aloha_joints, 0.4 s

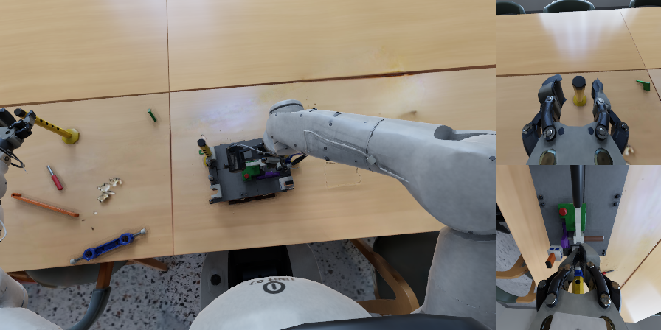R joints 39 -90 -58 -88 13 -30 28, 411 -33 159, -2 17 -99, 100 9 -1, 0. L joints 13 -29 15 -32 -8 -31 6, 589 659 213, 91 -2 -42, -2 -100 -1, 52. Camera 238 32 909, 20 -2 -98, -9 -100 0
[0.235, -0.511, 0.253, -0.557, -0.132, -0.549, 0.111, 0.43, 0.676, -1.563, -1.015, -1.536, 0.233, -0.521, 0.484, 0.00]

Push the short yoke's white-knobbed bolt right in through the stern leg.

[0.265, -0.563, 0.251, -0.479, -0.147, -0.578, 0.122, 0.43, 0.681, -1.557, -1.023, -1.545, 0.229, -0.525, 0.486, 0.00]
